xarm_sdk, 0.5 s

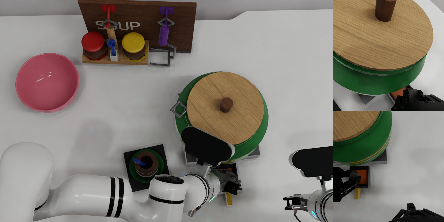R 205 -268 101, 21 2 -98, 8 -100 0, 0. L 262 -130 63, 25 -43 -87, -53 -81 25, 26. Camera 99 11 1040, 31 -1 -95, -4 -100 0
right.set_servo_cartesian([204.6, -267.6, 101.5, -180.0, -12.0, 4.5])
right.set_gripper_position(0)
left.set_servo_cartesian([262.2, -130.0, 62.8, 164.1, -25.3, -26.1])
left.set_gripper_position(350)

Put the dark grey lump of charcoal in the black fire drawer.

right.set_servo_cartesian([204.7, -267.6, 101.5, -180.1, -12.0, 4.6])
left.set_servo_cartesian([264.2, -130.2, 49.6, 164.2, -25.3, -26.2])
left.set_gripper_position(0)
